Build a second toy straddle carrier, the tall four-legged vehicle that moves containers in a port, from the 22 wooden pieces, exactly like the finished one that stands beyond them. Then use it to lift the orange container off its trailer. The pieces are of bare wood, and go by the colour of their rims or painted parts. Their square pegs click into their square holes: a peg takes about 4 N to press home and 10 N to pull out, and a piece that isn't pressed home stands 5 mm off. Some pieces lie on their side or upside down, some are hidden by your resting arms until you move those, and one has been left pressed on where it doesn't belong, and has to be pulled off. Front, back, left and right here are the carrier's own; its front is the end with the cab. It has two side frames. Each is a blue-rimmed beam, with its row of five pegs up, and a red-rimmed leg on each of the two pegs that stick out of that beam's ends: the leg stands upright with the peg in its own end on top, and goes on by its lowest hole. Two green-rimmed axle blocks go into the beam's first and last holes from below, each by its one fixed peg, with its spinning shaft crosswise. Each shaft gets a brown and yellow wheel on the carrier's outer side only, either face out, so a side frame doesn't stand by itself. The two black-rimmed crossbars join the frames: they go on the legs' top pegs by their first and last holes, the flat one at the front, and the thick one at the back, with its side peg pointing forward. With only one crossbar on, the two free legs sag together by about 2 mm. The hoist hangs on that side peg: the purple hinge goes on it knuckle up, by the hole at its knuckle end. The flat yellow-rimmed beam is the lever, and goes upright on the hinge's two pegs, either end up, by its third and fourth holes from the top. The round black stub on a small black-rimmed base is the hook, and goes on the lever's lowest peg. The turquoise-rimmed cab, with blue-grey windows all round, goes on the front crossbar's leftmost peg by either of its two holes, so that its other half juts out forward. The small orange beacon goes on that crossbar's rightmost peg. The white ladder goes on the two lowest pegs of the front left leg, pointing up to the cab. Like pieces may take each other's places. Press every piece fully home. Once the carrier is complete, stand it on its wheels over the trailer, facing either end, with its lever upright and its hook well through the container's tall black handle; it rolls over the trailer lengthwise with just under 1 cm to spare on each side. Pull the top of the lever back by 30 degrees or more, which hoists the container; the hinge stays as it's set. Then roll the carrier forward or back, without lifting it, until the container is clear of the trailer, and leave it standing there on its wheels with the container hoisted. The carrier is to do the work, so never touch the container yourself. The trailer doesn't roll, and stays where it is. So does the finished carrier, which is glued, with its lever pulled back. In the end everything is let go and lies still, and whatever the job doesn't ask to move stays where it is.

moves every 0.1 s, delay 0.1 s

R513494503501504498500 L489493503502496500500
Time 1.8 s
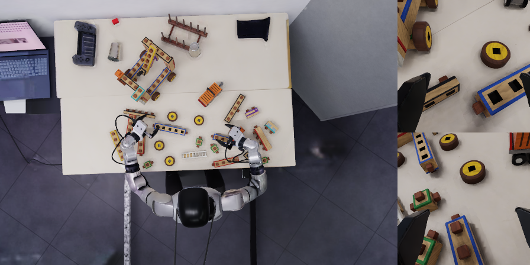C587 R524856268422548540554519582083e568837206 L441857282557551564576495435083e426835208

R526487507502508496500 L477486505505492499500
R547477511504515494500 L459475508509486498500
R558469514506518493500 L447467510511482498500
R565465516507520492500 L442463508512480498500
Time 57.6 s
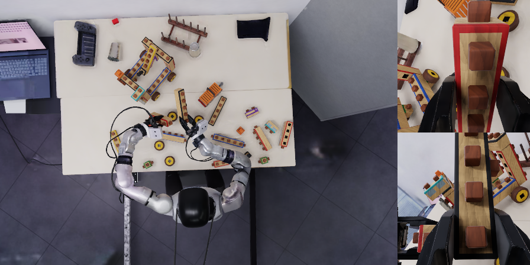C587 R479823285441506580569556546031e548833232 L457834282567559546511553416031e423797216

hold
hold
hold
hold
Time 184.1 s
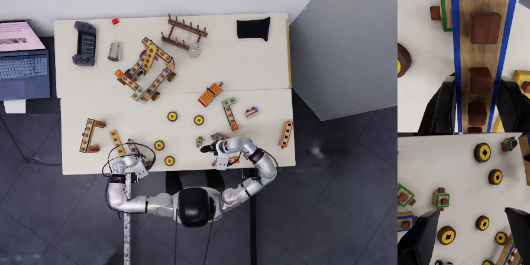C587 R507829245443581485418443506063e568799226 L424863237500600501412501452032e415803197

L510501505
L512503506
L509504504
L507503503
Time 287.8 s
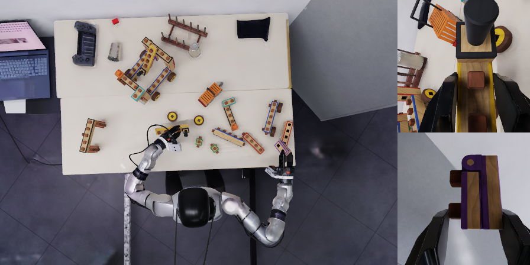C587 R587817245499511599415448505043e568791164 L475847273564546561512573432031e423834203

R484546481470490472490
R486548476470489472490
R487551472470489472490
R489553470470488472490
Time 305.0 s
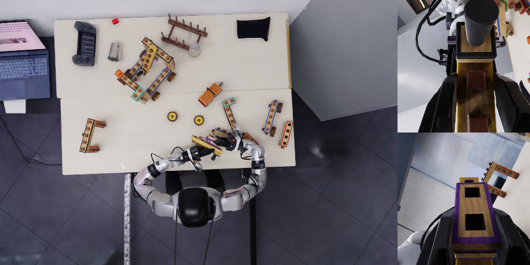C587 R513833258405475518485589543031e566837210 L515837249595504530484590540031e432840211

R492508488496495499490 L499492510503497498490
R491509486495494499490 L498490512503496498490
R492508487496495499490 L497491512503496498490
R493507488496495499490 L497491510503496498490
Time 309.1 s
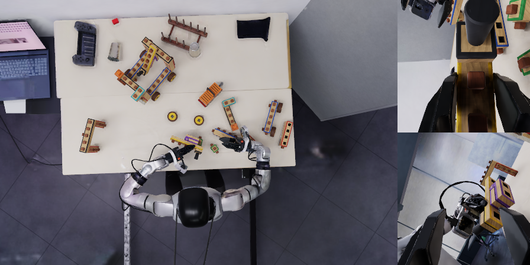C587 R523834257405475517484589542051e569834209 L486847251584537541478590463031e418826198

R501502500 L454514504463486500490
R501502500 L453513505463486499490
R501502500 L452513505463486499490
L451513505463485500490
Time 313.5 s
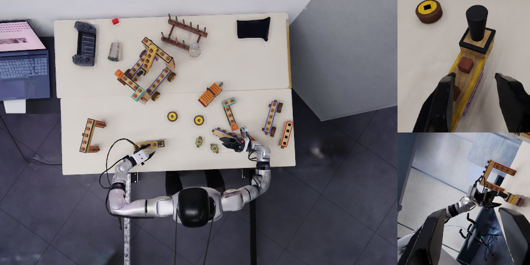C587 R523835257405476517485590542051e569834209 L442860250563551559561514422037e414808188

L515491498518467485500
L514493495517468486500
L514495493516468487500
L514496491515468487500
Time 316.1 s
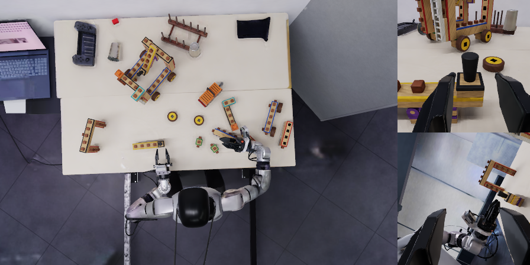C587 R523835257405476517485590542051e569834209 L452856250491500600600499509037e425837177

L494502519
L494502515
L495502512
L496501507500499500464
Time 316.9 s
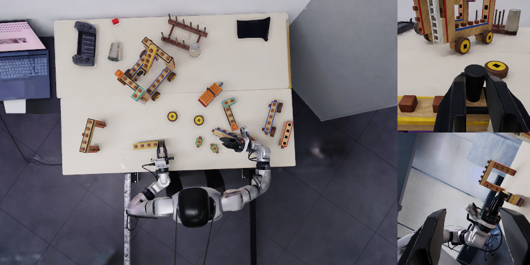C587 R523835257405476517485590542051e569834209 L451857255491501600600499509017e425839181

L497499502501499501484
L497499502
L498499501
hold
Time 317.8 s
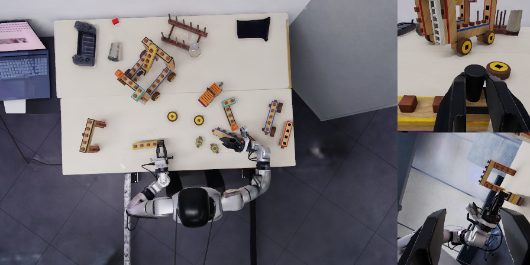C587 R523835257405476517485590542051e569834209 L450856256490501600600500510017e424838181

L500486500
L496478505500498499490
L491476510499496498490
L474485528499490498490
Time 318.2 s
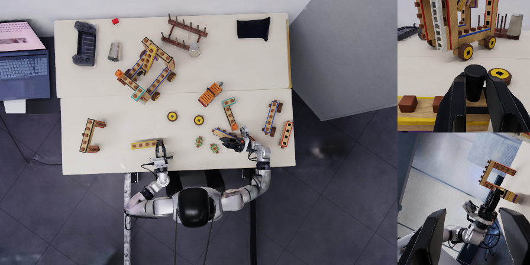C587 R523835257405476517485590542051e569834209 L449850257488500599599500512017e423837183

L460495542500484498490
L448503551500480498490
L444506551498479498490
L443507550498479498490
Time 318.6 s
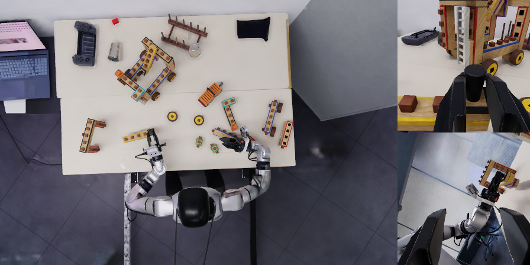C587 R523835257405476517485590542051e569834209 L433849276466499594594497534017e426839194

L443507549499479498490
L460514531499485499490
L475520513499491500490
L489517503500497500490
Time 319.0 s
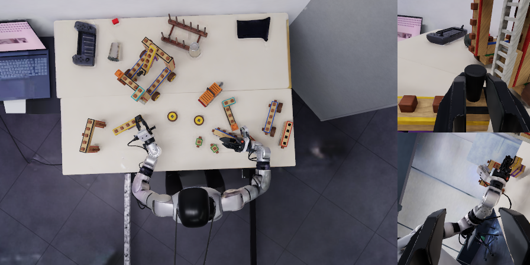C587 R523835257405476517485590542051e569834209 L421855286452503588588496548017e430842203

L495507502
L497502502
L498502502
L499502502
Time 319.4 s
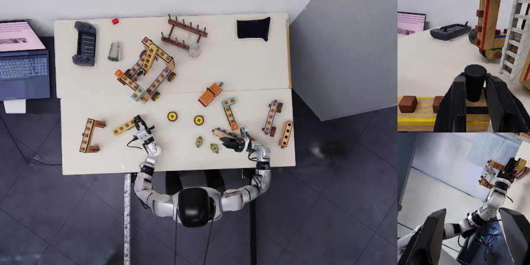C587 R523835257405476517485590542051e569834209 L420856286452500588587496548017e432844203

L499502501
hold
hold
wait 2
L500501500499499500520
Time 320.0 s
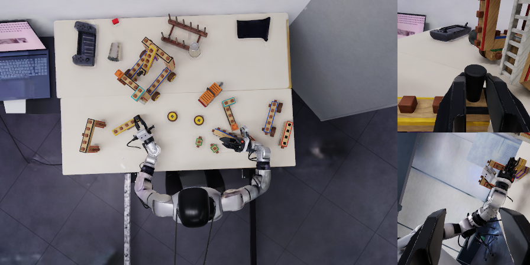C587 R523835257405476517485590542051e569834209 L420856286452500588587496548017e432844203

L500501500499500500520
L500500500499500500515
L501497501
L500497501
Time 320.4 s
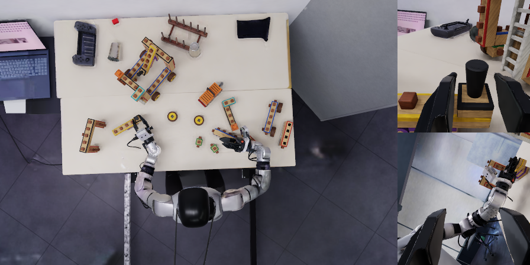C587 R523835257405476517485590542051e569834209 L420858286451502587587497549035e432844203

L500497501
L500497501
R502504500502497493500 L504497494
R505509501505495485500 L507498488
R509517502508491473500 L511499481
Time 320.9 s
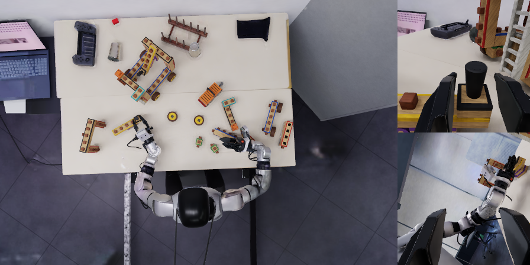C587 R524836257402486512493589545051e570830212 L421857283451502587587496549035e431844201

R511522501509488467500 L514500479
R513526501510487463500 L512499482
R514528501510487462500 L510499487
R515528501510487461500 L505499493
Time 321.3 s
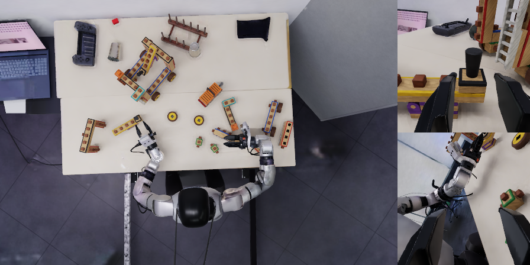C587 R529844258404529498522578558051e572821217 L425857278451502587587496549035e430844198

R515527501510486461500 L503500497
R516526501511486461500
R517527502511487460500e499477509
R518526503511487460500e498479509
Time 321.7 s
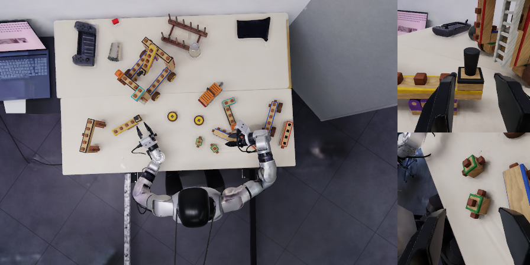C587 R534851258429570490542553573051e571814221 L426857278451501587587496549035e430844197

R518526502510487461500
R519527502510487461500
R521525504512487460500
R518521505511488463500
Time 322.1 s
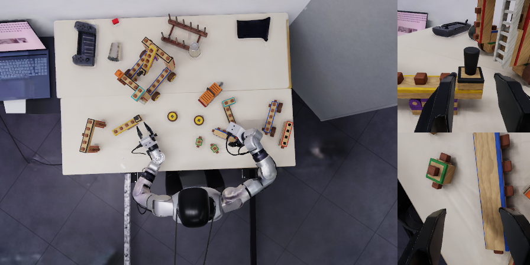C587 R539860259469595491546523586051e569810225 L426857277451501587587496549035e430844197

R516518505510489467500
R514513505509492475500
R511509505507494481500
R506503506505497489500
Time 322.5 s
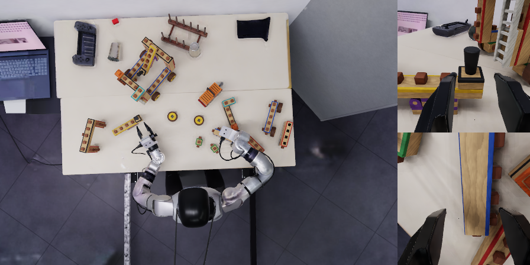C587 R543865258496600496541505591051e567810228 L426857277451501587587496549035e430844197

R503500507504499495500
R502498506503500498500
R500498506503500499500
R500498506503500499500
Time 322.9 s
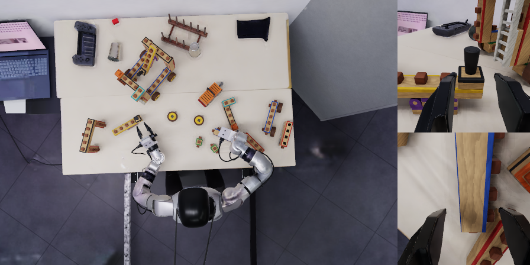C587 R543865258499600497541503591051e566810229 L426857277451501587587497549035e430844197

R500497506503500499500
R500497505
R499498504
R499499503
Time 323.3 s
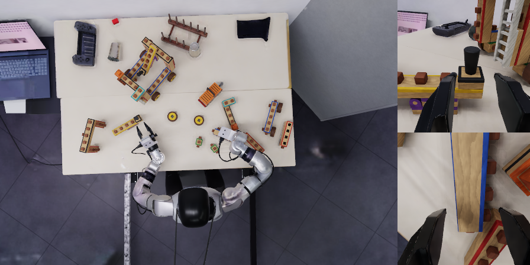C587 R543865259500600498540501591051e566810229 L426857277451501587587497549035e430844197

hold
hold
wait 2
R500503500
R500507500
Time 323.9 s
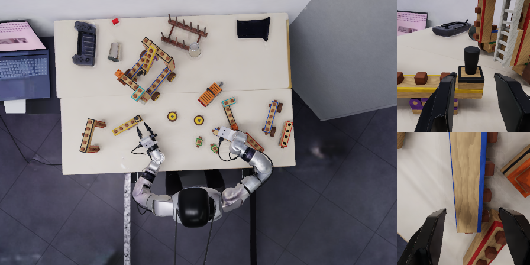C587 R543864260500600499540501592051e566811229 L426857277451501587587497549035e430844197

R501515500
R501520500
R501521500
R501519501
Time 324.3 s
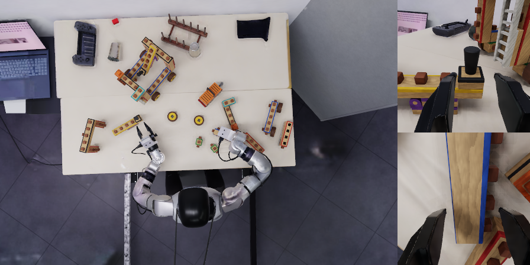C587 R543871260500600499541501591051e565814229 L426857277451501587587497549035e430844197

R501515501
R501511500501499499500
R501506500500499499460
R500503499500500500460
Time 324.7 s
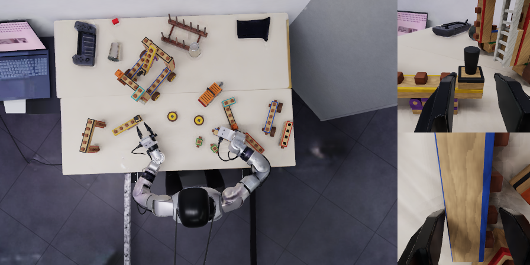C587 R543874260500600500541500591043e565816229 L426857277451501587587497549035e430844197

R500502498500500500460
R500502498500500500460
R500502498499499500460
R500502498
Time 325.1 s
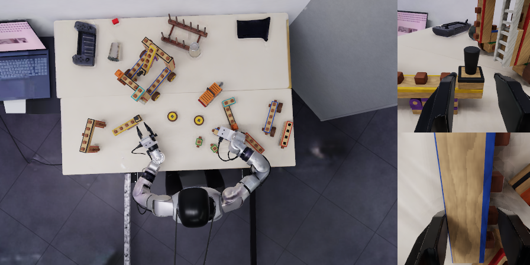C587 R543874260500600500541500591043e565817229 L426857277451501587587497549035e430844197

R500502498
R500502498
R500502498
R500502498
R500502498
R500502498
R500502498
R500501498
R500502498
R500502498
R500502498
R500502498
R500494498 L514499501502507498514
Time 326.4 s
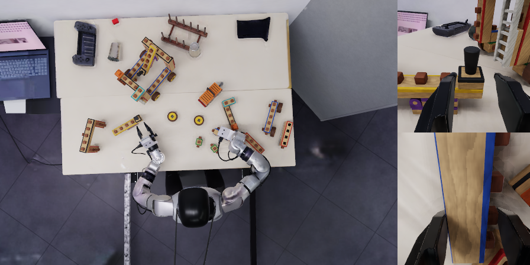C587 R543874260500600500541500591043e565816229 L426857277451501587587497549035e430844197

R500487498 L528499503503514497515
R496473502502497501490 L551496503505525495508
R492463506505496503490 L565493502507532494500
R479453517513488507490 L572488496508535493500
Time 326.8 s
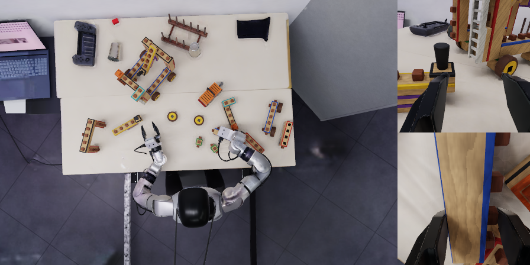C587 R542865263499600506536495593043e566812229 L443856278480498598597489520049e430844196

R468448526519481511490 L572484492508535492500
R459449531525476514490 L571480484509534492500
R456452531528476515490 L568477479510534493500
R454456529531477517490 L563473472511533494500
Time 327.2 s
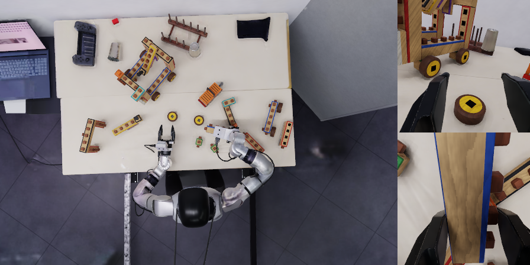C587 R530851271482595526515476596043e567808228 L465850275515489598597480483049e430845195

R454458527532478518490 L560470468512532494500
R455461522533480520490 L552470466512529494500e501502496
R456461518535481521490 L545472466512526495500e502502497
R460468510536483522490 L532478473509519496500
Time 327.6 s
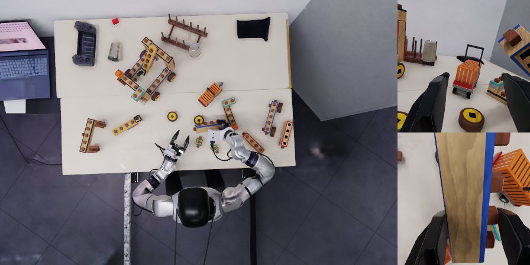C587 R514840278450569552503441581043e569814224 L485840263549473583581480445049e430845194

R463471506537484522490 L522482480507514496500
R471483499535486520490 L513490488504508498500
R477493494533488518490 L506495494502504498500
R486500494525491513490 L502498497
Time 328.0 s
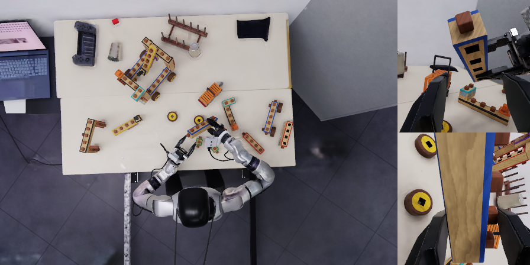C587 R505839278429533563510417555043e571823217 L489836260556468576575482437049e430845194

R489501493519493509490 L501499498
R494499496511496505490
R497499498505498502490
R498497500
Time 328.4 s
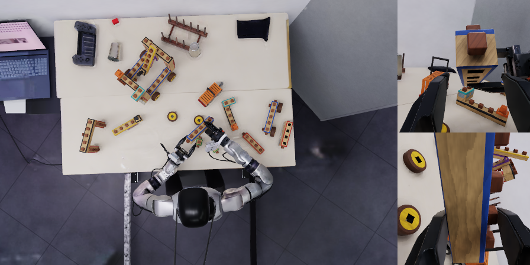C587 R503839276425521563512411544043e571827214 L489836259556467576575482436049e430845194

R499497500
R499496500
R499496500
R499496500
R499497500
R500497500
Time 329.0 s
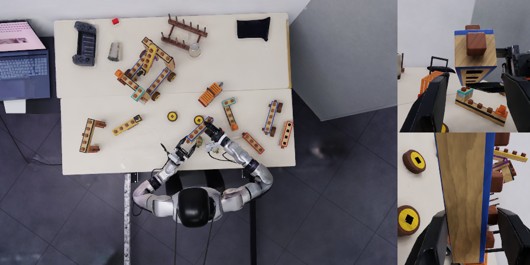C587 R503839276425521563512411544043e571827214 L489836259556467576575481436049e430845194

hold
hold
hold
hold
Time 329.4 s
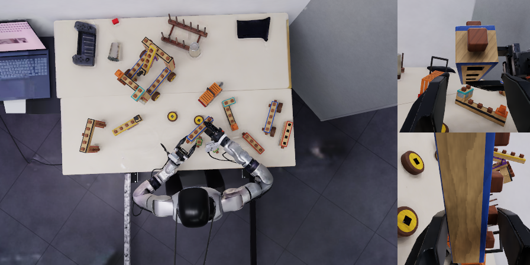C587 R503839276425520563512411543043e571827214 L489836259556467576575481436049e431845195

L502499503
L504499506500499498500
L508497511
L510495515
L510494516
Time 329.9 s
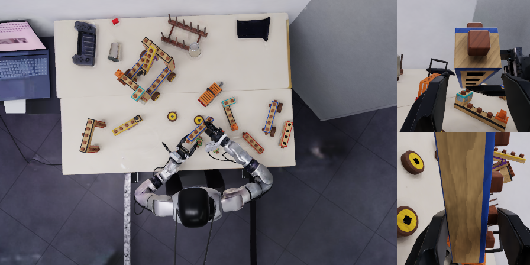C587 R503839276425520563512411544043e571827214 L492834263555465576575479437049e433846197

L509496515
L506497512
L504498509
L502498505500500501460
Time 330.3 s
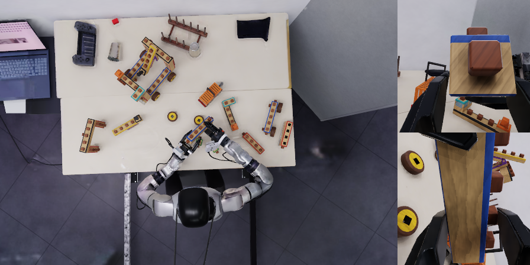C587 R503839276425520563512411544043e571826214 L495834266555466576574479437042e435847201

L500498503500500501460
L499498502501499501465
L499498501501500501469
L499498501501500500469
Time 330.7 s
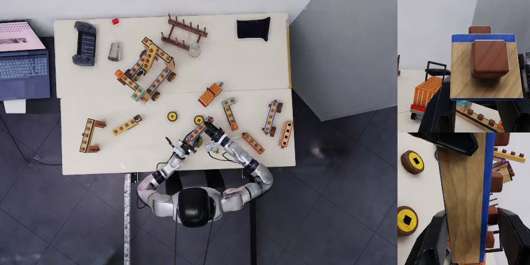C587 R503839276425520563512411544043e571826214 L495834267555467576575479437032e435847201

L499498501501500500469
L499498501
L500498501
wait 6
R499501500500500500521
R499501500500500500521
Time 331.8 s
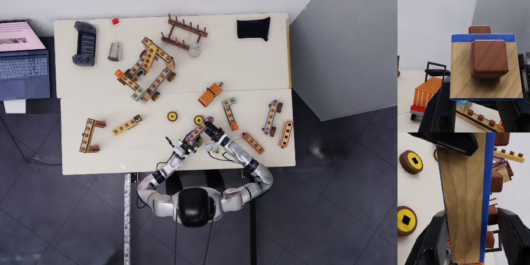C587 R503838276425520563513411543052e571826214 L495833267556467576575480437032e435847201

R500501500500500500518
hold
hold
hold
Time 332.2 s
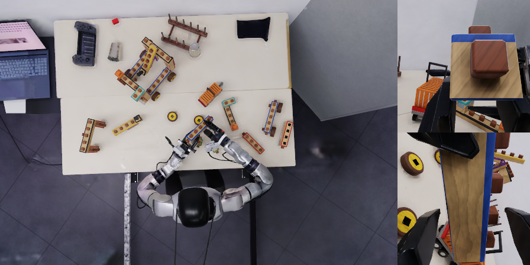C587 R503838276424520562513411543063e571826214 L495833267555467576575480437032e435847201

hold
R505500496
R511498492
R517494485 L499498495505502505490
R520489481 L497495490510504510490
R506482472502489503487 L494492483517507517490
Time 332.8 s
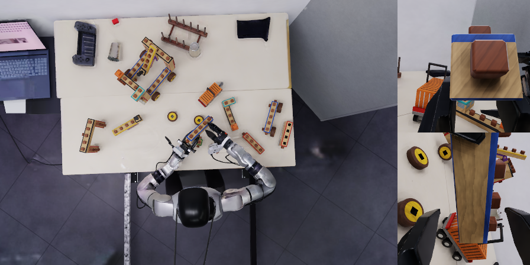C587 R509839272426522563511411544063e574823210 L494833266559466574575487435032e433845201

R490475465503479506487 L493489480522509520490
R478470459504470507493 L491487478525511523490
R475473456503467507500 L491486477526511523490
R476475459503469506500 L490488478525510523490
